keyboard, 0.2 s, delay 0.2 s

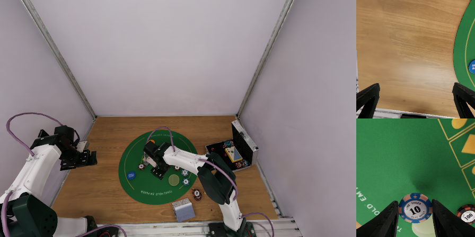R -85 762 320, -14 99 5, 53 3 85, 39. L -444 659 317, -3 99 16, 98 0 20, 88. Camera 817, 1 72 69, 100 -1 0

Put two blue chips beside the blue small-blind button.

R> a27 f2 w4 q1 x3
